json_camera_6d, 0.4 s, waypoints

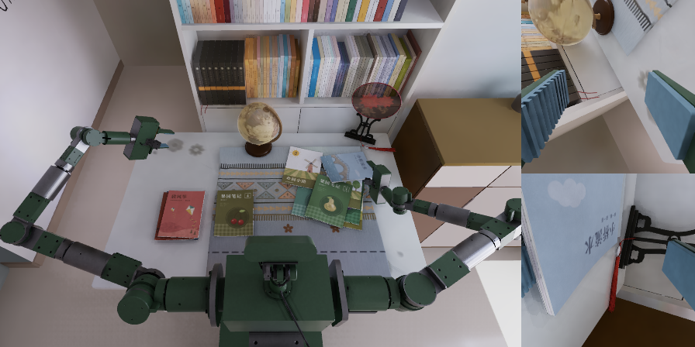R 499 -10 1376, -11 -51 85, -6 -85 -52, 85. L -360 -134 1151, 54 -8 84, -45 81 37, 55. Camera 1191, -1 -56 -83
{"right": {"position": [0.499, -0.010, 1.376], "rotation": [-0.992, 0.107, -0.066, -0.058, -0.854, -0.516], "gripper": 0.085}, "left": {"position": [-0.360, -0.134, 1.151], "rotation": [0.708, 0.581, -0.401, -0.453, 0.810, 0.374], "gripper": 0.055}}

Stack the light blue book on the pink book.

{"right": {"position": [0.499, -0.007, 1.377], "rotation": [-0.991, 0.113, -0.066, -0.065, -0.863, -0.501], "gripper": 0.008}, "left": {"position": [-0.360, -0.133, 1.151], "rotation": [0.711, 0.581, -0.396, -0.447, 0.808, 0.384], "gripper": 0.054}}
